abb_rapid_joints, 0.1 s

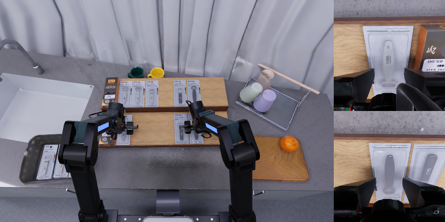R joints 16 124 73 -22 4 15, 412 -133 64, 26 1 -97, -4 100 0, 52. L joints -3 119 65 -18 1 -4, 401 227 65, 25 -2 -97, -1 100 -2, 49. Camera -5 -6 1035, 47 2 -88, 1 -100 -1
T_ROB_R: MoveAbsJ [15.7,123.9,72.6,-22.1,3.9,15.3], vmax, fine, tool0;
T_ROB_R: g_MoveTo 51.6;
T_ROB_L: MoveAbsJ [-3.1,119.4,64.6,-18.3,1.2,-3.9], vmax, fine, tool0;
T_ROB_L: g_MoveTo 48.5;

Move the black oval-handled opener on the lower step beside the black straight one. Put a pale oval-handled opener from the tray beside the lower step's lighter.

T_ROB_R: g_MoveTo 11.0;
T_ROB_L: MoveAbsJ [-3.1,119.8,64.6,-17.8,0.0,-4.2], vmax, fine, tool0;
T_ROB_L: g_MoveTo 6.5;
